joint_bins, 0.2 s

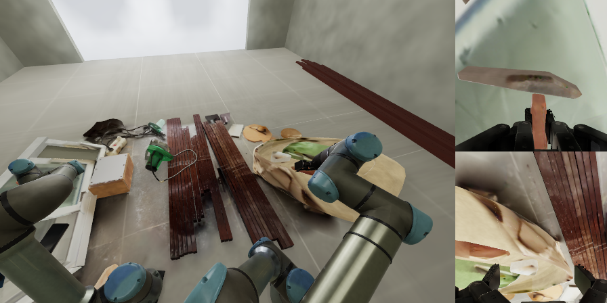R joints 45 -126 111 -95 -70 -40, 375 -376 413, 46 2 -89, 1 100 3, 88. L joints 136 -55 86 -138 -82 -27, 394 973 94, 8 31 -95, -96 26 1, 17. Camera -87 -52 979, 70 2 -71, 4 -100 0

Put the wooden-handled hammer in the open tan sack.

140 129 129 128 128 126 255 128 119 122 144 127 129 1
